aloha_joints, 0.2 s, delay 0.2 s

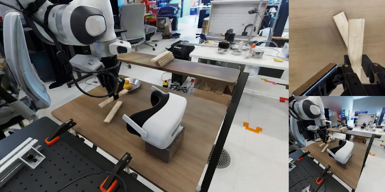R joints 8 23 2 -132 -3 155 15, 516 95 80, 1 -1 -100, 4 100 -1, 24. Camera 196 -318 404, 65 52 -55, 60 -80 -4
[0.145, 0.397, 0.036, -2.308, -0.050, 2.714, 0.263, 0.27]

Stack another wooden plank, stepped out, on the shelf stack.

[0.077, 0.250, 0.039, -2.111, -0.012, 2.366, 0.123, 0.00]
